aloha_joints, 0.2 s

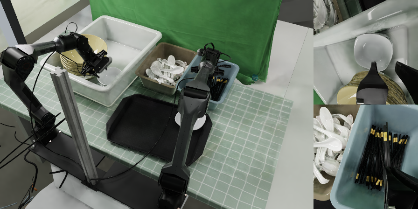R joints 8 129 -119 7 58 -12, 548 -182 117, 41 17 -90, 35 -94 -1, 10. L joints -8 81 -59 -4 50 101, 319 240 142, 36 -10 -93, -89 26 -37, 46. Camera -449 -484 1009, 60 34 -73, 49 -87 0
[-0.139, 1.406, -1.025, -0.073, 0.865, 1.757, 0.46, 0.146, 2.253, -2.079, 0.127, 1.018, -0.205, 0.10]

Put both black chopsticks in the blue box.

[-0.133, 1.354, -1.082, -0.075, 0.928, 1.749, 0.46, 0.124, 2.314, -2.243, 0.145, 1.092, -0.237, 0.00]
